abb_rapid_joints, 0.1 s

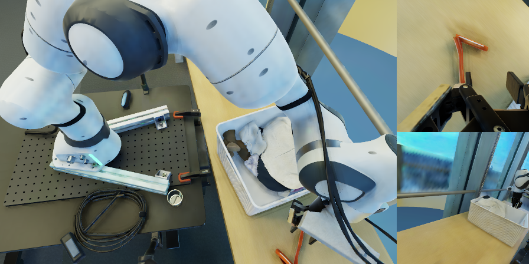R joints -17 39 -10 -94 -11 128 -69, 582 -338 136, -17 -21 -96, -78 63 0, 47. Camera 304 -404 788, 4 52 -85, 100 -8 0
MoveAbsJ [-17.5,38.6,-9.6,-93.5,-10.8,128.3,-69.3], vmax, fine, tool0;
g_MoveTo 46.7;

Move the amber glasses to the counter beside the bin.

MoveAbsJ [-19.3,43.8,-8.2,-87.1,-9.5,128.2,-72.7], vmax, fine, tool0;
g_MoveTo 46.5;
